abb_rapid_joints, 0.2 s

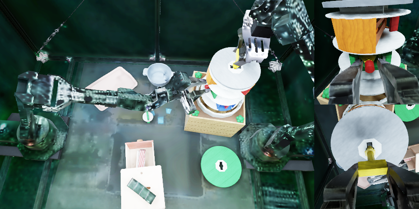R joints -39 -7 -28 2 126 147, 157 -249 422, -1 -1 -100, -100 6 1, 42. L joints 8 26 -3 -30 -27 28, 133 -181 280, 34 -94 0, -94 -34 -1, 24. Camera -232 -27 927, 41 2 -91, 5 -100 1
T_ROB_R: MoveAbsJ [-39.1,-7.5,-28.2,1.7,125.6,147.1], vmax, fine, tool0;
T_ROB_R: g_MoveTo 42.4;
T_ROB_L: MoveAbsJ [8.4,26.1,-2.9,-30.4,-27.0,27.9], vmax, fine, tool0;
T_ROB_L: g_MoveTo 24.0;

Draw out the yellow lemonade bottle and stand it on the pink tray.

T_ROB_R: g_MoveTo 0.0;
T_ROB_L: MoveAbsJ [8.5,27.0,-3.5,-30.4,-27.1,27.9], vmax, fine, tool0;
T_ROB_L: g_MoveTo 23.7;
